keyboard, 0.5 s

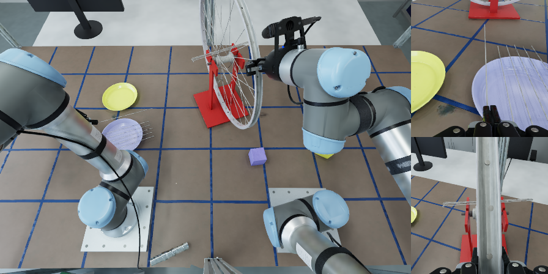R 142 451 472, -26 64 72, 94 0 34, 24. L -511 849 515, 77 57 28, 35 0 -94, 4. Camera 942, 0 89 46, 100 0 0

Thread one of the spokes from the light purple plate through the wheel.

R> x24 L> d106 r109 w20 x4
